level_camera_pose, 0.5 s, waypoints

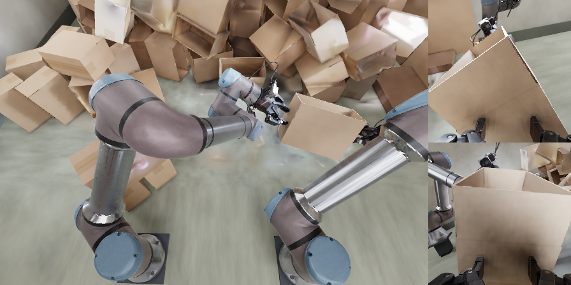R 540 735 455, -98 21 7, 15 41 90, 58. L 275 679 521, 81 57 -16, -27 12 -95, 59. Camera 960, -3 86 51, 100 4 0
R635684364402521507515541590058 L569670380581557484473512405059

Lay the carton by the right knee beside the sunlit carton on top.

R633681367401515502509547588059 L567666381580558484477505403058
